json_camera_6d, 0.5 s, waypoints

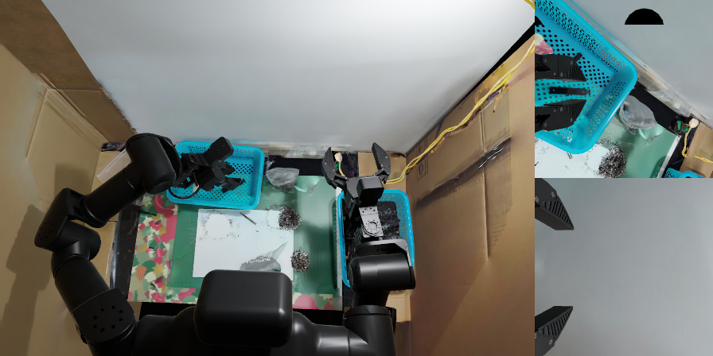R 212 -91 1025, -10 -85 52, 99 -10 2, 108. L -103 -5 1202, 38 6 92, 51 82 -26, 29. Camera 1229, -1 -30 -95
{"right": {"position": [0.212, -0.091, 1.025], "rotation": [-0.040, -0.520, -0.853, 0.995, -0.102, 0.016], "gripper": 0.108}, "left": {"position": [-0.103, -0.005, 1.202], "rotation": [0.772, -0.566, -0.288, 0.506, 0.822, -0.260], "gripper": 0.029}}

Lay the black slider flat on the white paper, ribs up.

{"right": {"position": [0.212, -0.091, 1.025], "rotation": [-0.040, -0.520, -0.853, 0.995, -0.102, 0.016], "gripper": 0.108}, "left": {"position": [-0.096, -0.005, 1.203], "rotation": [0.815, -0.515, -0.267, 0.451, 0.852, -0.266], "gripper": 0.028}}
